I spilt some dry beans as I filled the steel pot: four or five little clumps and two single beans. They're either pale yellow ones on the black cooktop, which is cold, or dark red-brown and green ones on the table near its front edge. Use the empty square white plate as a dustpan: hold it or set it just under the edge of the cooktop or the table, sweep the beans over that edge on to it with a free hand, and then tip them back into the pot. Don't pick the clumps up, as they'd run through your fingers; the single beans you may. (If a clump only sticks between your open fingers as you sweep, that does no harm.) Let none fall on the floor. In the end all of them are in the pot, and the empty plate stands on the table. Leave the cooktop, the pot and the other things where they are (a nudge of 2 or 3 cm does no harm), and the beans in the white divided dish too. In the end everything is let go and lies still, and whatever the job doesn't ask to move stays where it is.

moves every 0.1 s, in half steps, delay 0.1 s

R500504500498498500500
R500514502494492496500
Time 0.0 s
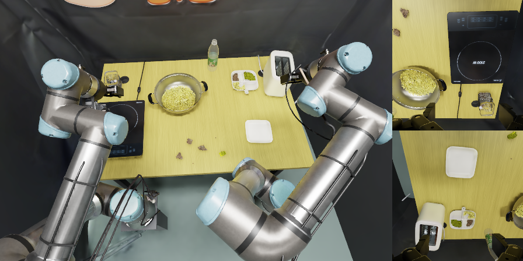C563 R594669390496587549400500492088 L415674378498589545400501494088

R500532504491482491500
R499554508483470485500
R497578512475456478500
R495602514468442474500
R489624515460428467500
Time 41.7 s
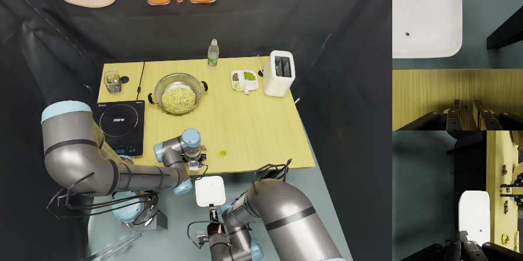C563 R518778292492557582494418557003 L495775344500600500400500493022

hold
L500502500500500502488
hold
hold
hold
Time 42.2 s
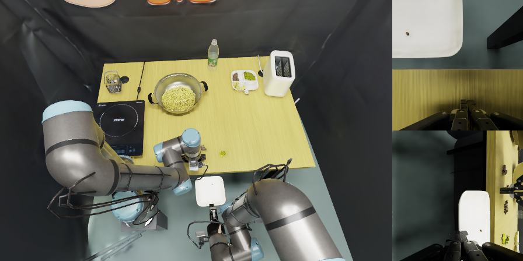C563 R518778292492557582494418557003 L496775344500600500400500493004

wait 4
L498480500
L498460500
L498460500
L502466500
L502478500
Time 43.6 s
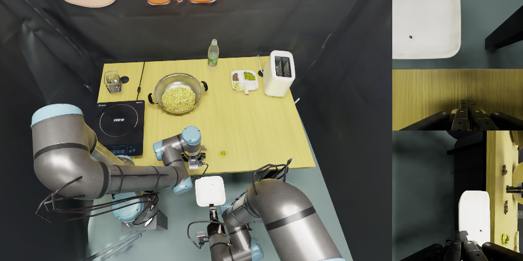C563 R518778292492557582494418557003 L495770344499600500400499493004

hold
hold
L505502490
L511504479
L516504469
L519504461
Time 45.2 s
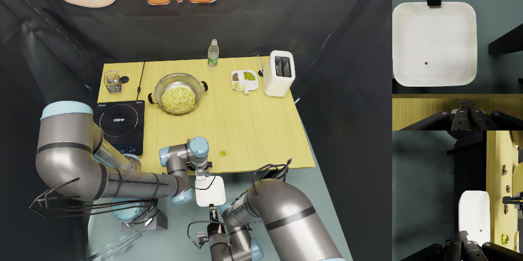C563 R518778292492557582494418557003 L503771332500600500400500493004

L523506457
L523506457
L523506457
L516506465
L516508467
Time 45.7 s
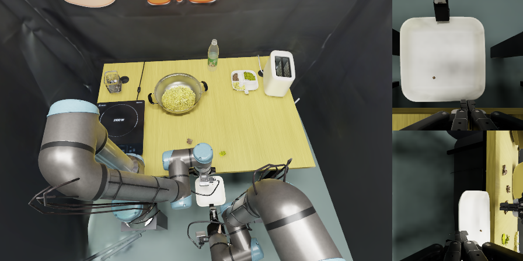C563 R518778292492557582494418557003 L507771325500600500400500493004

L516510467
L516518469
L514524469
L514532471
L512538475
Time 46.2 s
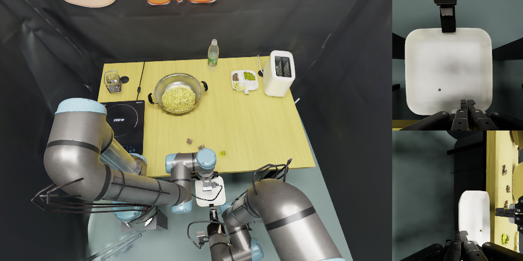C563 R518778292492557582494418557003 L510773321500600500400500493004

L507532480
L503524488500500500514
L501516492500500500509
L498510496500500500509
L498506498500500500509
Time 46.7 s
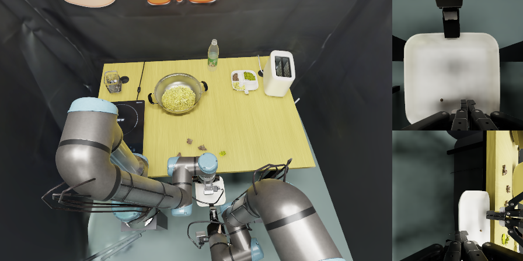C563 R518778292492557582494418557003 L511776318500600500400500493007

L496504500
L496504500
hold
hold
hold
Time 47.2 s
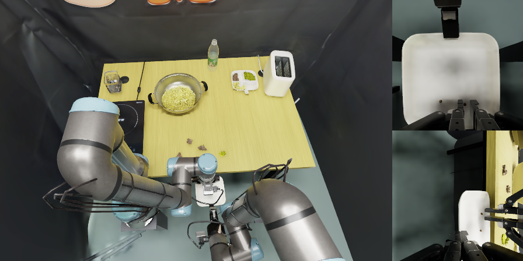C563 R518778292492557582494418557003 L511777318500600500400500493013

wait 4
L495452510
L489404519
L491406519
L493424518
L495452512
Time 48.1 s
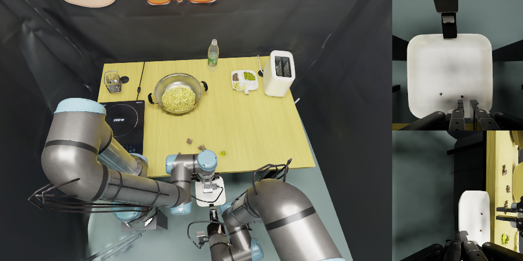C563 R518778292492557582494418557003 L510770319500600500400500493013

L498474506
L500488504
L500494502
hold
hold
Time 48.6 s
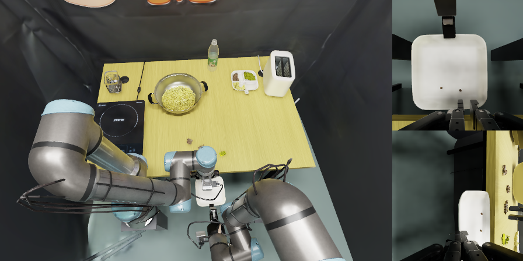C563 R518778292492557582494418557003 L509765320500600500400500493013

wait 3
L503500512500498500500
L511498547500494500500
L519496600500488500500
L519494662500482500500
L511498719500476500500
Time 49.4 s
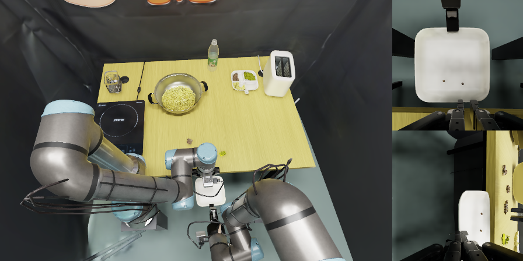C563 R518778292492557582494418557003 L511765326500600500400500491013

L490504762500474500500
L483506713500480500500
L463512716500480500500
L450516697500482500500
L451516665500484500500
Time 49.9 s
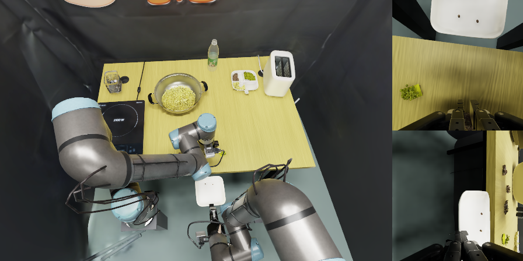C563 R518778292492557582494418557003 L510765359500600500402500480013

L460514618498488500500
L473510572498492500500
L485506539
L493504518
L495502508
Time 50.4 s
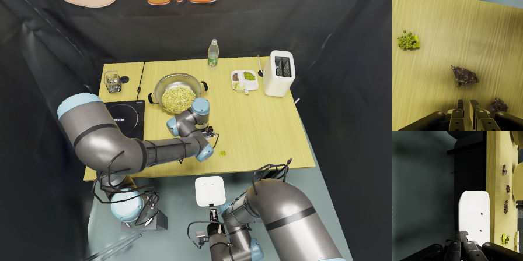C563 R518778292492557582494418557003 L505767376501600500403501474013

hold
hold
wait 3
R502500502 L502512498
R504500502 L502524496
R506500504 L502536496
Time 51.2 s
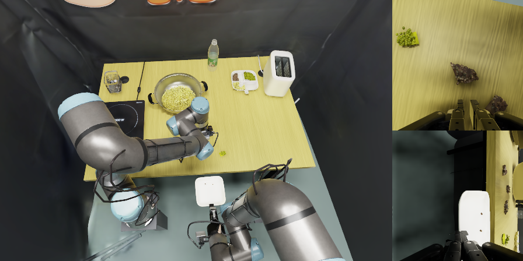C563 R518778292492557582494418557003 L504767376500600499404500473013

R508500505 L502538494
R508500505 L502536494
R506498504 L503532492
R506498504 L503526486
R506498504 L503520482
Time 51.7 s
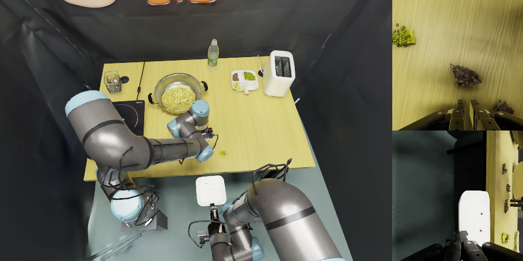C563 R519778293492557582494418556003 L505772376500600499404500473013

R506498504 L506512472
R506500504 L508508464
R508500505 L511504459
R508500505500502500498 L513500455
R508500505 L513498453
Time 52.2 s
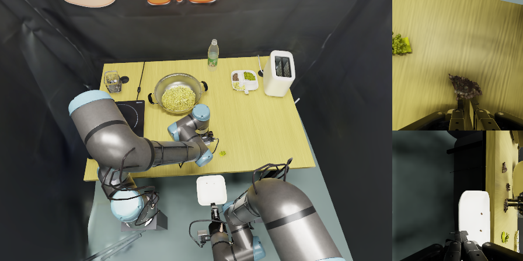C563 R519778294492557582494418556003 L506774372500600499404500473013

R508500505 L513498453
R508498505 L513498453
R508498505 L513498453
R508498505 L513498451
R508500505 L513498451
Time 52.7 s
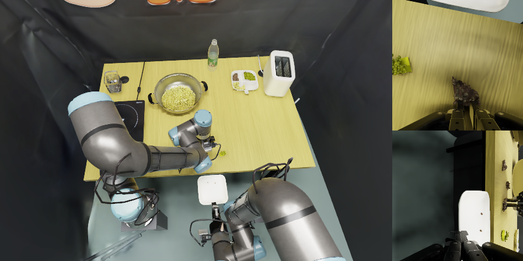C563 R521778294493557582494418556003 L507774365500600499404500473013

R508500505 L513498451
R508500505 L513498451
R508500505500502502498 L513498451
R508500505 L513498453
R508500505 L513498453
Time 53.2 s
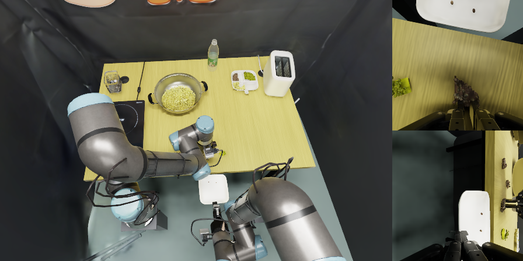C563 R522778295493557582495418557003 L509774357500600499404500473013

R508500505 L515498453
R508498505 L515498451
R508498505 L513498451
R508498505 L513498451
R508498505 L513498451
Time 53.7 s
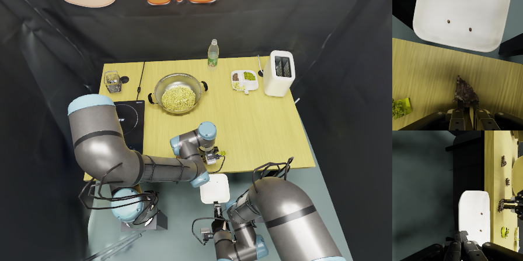C563 R523778296493557582495418557003 L511774350500600499404500473013

R508500505 L513498453
R506500502 L513498453
R504500502 L513498453
L513498451
L513500451
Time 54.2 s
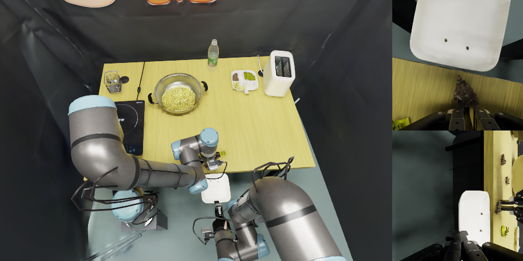C563 R524778296493557582496418557003 L513774343500600499404500473013

L511500461
L511500461
L511498461
L511498459
L513498455
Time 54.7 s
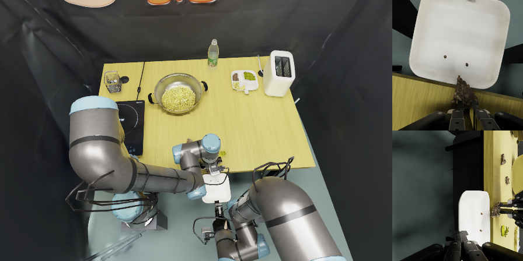C563 R524778296493557582496418557003 L515774336500600499404500473013

L513498453
L513498453
L513498453
L511498463
L508506466
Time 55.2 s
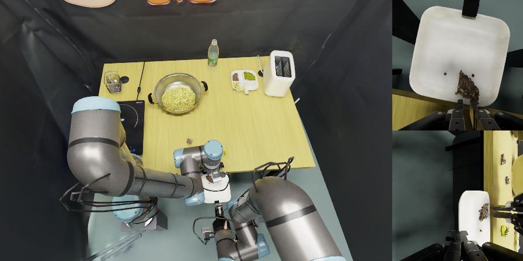C563 R524778296493557582496418557003 L517774330500600499404500473013

L508514466
L508516474
L508514470502502500508
L508510466502502500508
L508506466502500500508
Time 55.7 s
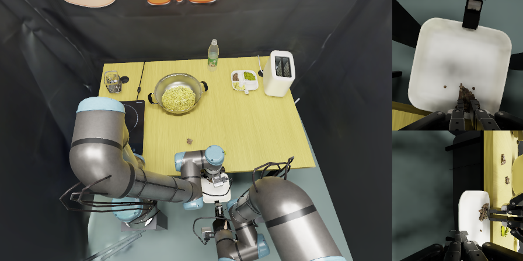C563 R524778296493557582496418557003 L518776325500600499404500474013

L506494474500500500508
L503486484
L500478494
L500474500
L502472502
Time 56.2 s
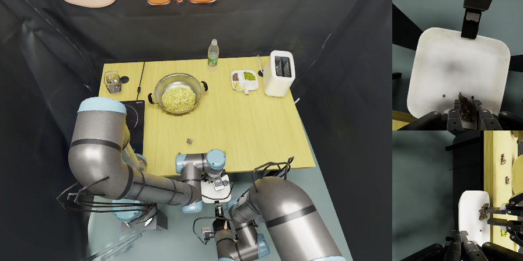C563 R524778296493557582496418557003 L519775322500600500404500474021

L502472504
L500474504
L500476504
L500480504
L500482502
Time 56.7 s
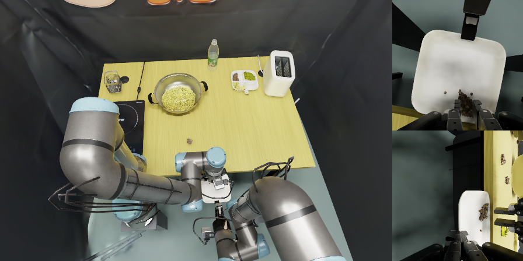C563 R524778296493557582496418557003 L519771322500600499404500474021

L502484502
L502484502
L502486502
L500486502
L500488502
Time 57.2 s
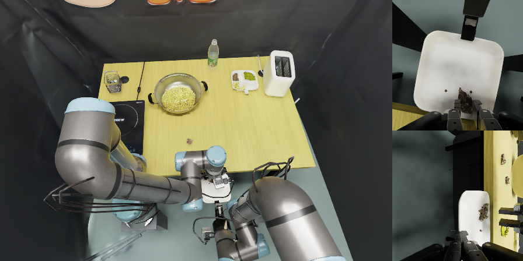C563 R524778296493557582496418557003 L519769322500600499404500474021

L500488502
L502488502
L502488502
L502490502
L500490502
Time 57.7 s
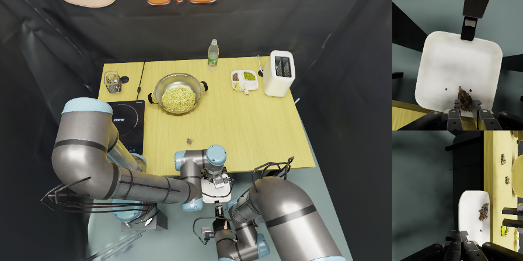C563 R524778296493557582496418557003 L519768323500600499404500474021

L500490502
L500490502
L502490502
L502490502
L502492502
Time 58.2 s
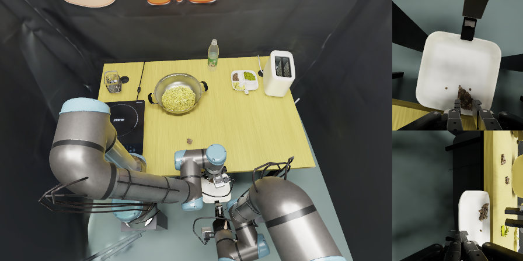C563 R524778296493557582496418557003 L518767323500600499404500474021

L502494500
L500494500
L500496500
hold
hold
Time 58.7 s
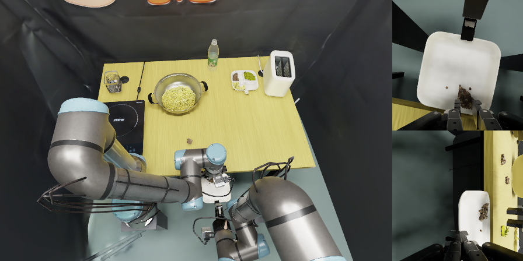C563 R524778296493557582496418557003 L519766323500600499403500474021

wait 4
L504500504500502500500
L515498517500508500500
L529496538500514500500
L546494563500524500500
L558494588500532502500
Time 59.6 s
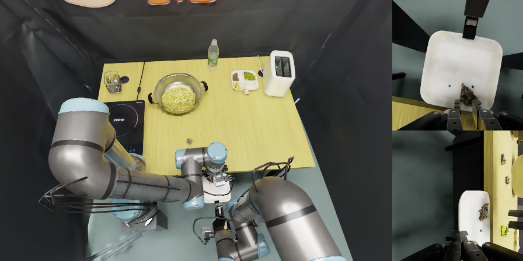C563 R524778296493557582496418557003 L520765325501600499403500476021

L568496613500538502500
L573498635500544502500
L570502651500546500500
L563508661500548500500
L553512662500546500500
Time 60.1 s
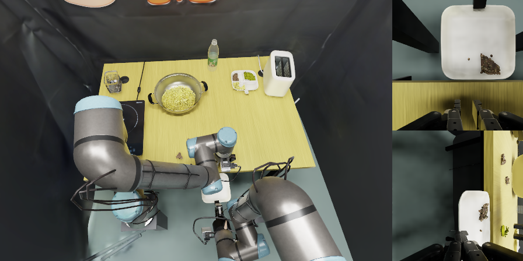C563 R524778296493557582496418557003 L530764342500600499400500496021

L544514653500542500500
L531516632500536500500
L521514602500526500500
L511510567500518500500
L505508538500510500500
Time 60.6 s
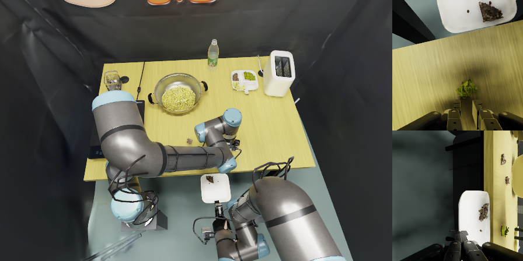C563 R524778296493557582496418557003 L537766363500600499401500517021

L503506520
L501504510
L502502504
hold
hold
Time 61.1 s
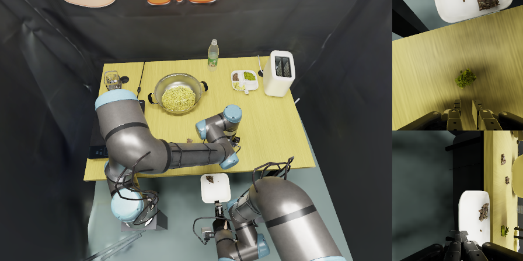C563 R524778296493557582496418557003 L537767366500600500402500520021

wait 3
L498512500500500500494
L498524500500500500494
L498536502500498500494
L496540502
L496536500
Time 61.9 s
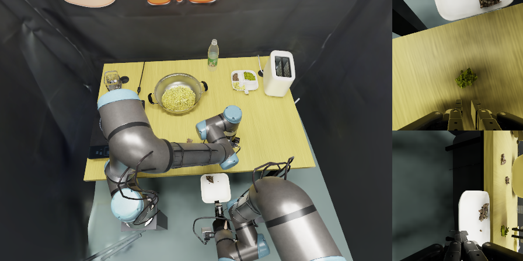C563 R524778296493557582496418557003 L537769367500600499402500520016

L496532498
L495526490
L495520486
L494514474
L493508463
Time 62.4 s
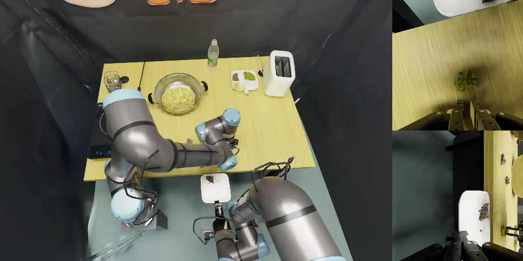C563 R524778296493557582496418557003 L537773366500600499402500519015

L491504457
L491500453
L491498451
L491498451
L491496451
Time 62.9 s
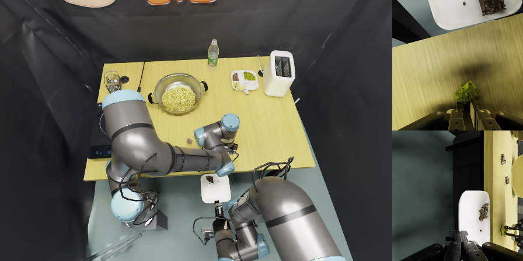C563 R524778296493557582496418557003 L535775360500600499402500519015

L495496462
L493496461
L493498459
L493498457
L491498453
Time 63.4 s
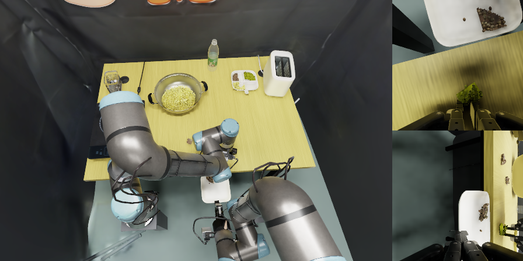C563 R524778296493557582496418557003 L534775354500600499402500519015

L491498451
L491498451
L491498451
L493496461
L493496461
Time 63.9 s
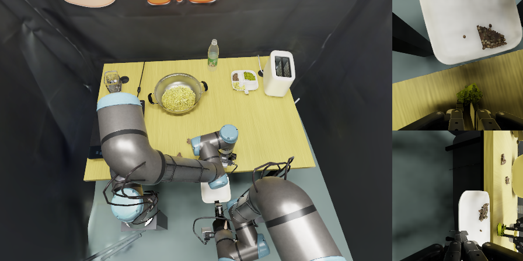C563 R524778296493557582496418557003 L533775347500600499402500519015

L493496461
L493498457
L491498453
L493498461
L493498461
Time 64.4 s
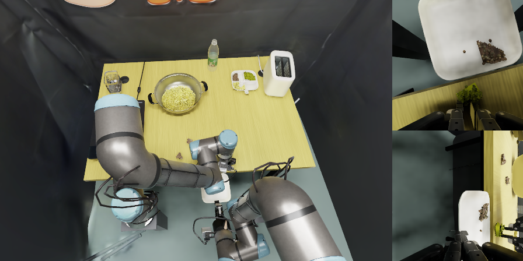C563 R524778296493557582496418557003 L532774341500600499402500519015

L493498459
L493498457
L491498453
L491498451
L491498451
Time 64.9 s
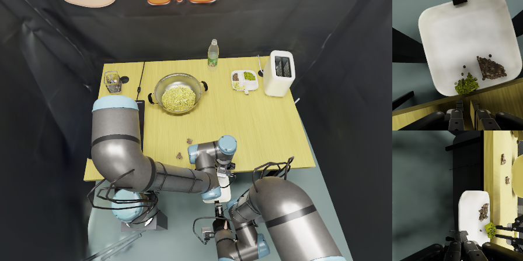C563 R524778296493557582496418557003 L530774335500600499402500519015

L491498451
L493498459
L493506461
L493514463
L494514470
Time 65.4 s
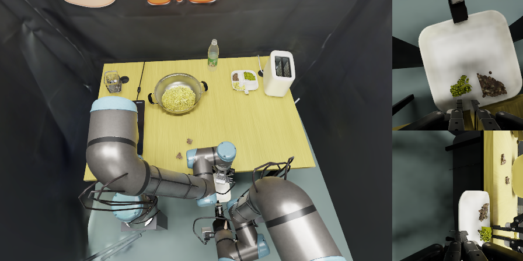C563 R524778296493557582496418557003 L529775328500600499402500519015

L494512468500500500505
L492508465500500500505
L492504467500500500505
L495460482500500500505
L500414498
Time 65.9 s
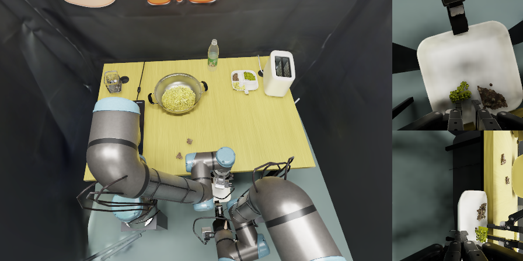C563 R524778296493557582496418557003 L528776323500600499402500519019

L500418504
L504432506
L502458506
L500476504
L500488502
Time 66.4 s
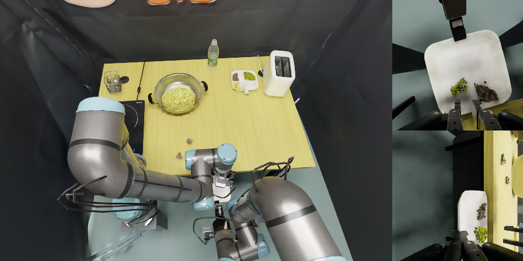C563 R524778296493557582496418557003 L528767323500600499402500519020

L500492502
L500496500
hold
hold
hold
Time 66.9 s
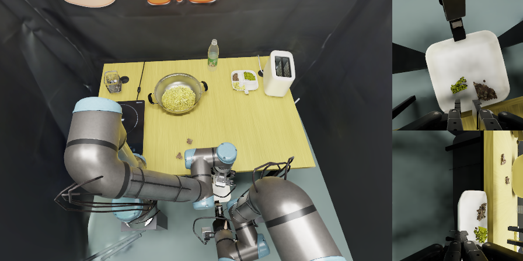C563 R524778296493557582496418557003 L528766324500600499402500519020

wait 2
L497502514500498500500
L486502555500492500500
L466504614500486500500
L438504678500476500500
L402504734500470500500
L412502694500474500500
L381502712500472500500
